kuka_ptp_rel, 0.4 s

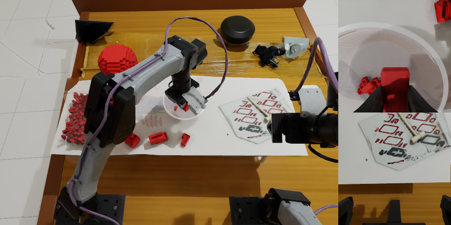R joints -6 53 60 -73 -3 -6, 195 -289 221, 41 1 -91, 0 -100 -1, 89. L joints -38 138 123 -78 8 97, 346 -24 76, -11 -8 -99, -70 71 2, 23. Camera -1 0 700, 44 4 -89, 2 -100 -4

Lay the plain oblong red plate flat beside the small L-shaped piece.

R: GRIP(88.9)
L: PTP_REL {A1 0.02, A2 0.16, A3 -0.09, A4 0.17, A5 -0.06, A6 0.09}
L: GRIP(16.4)
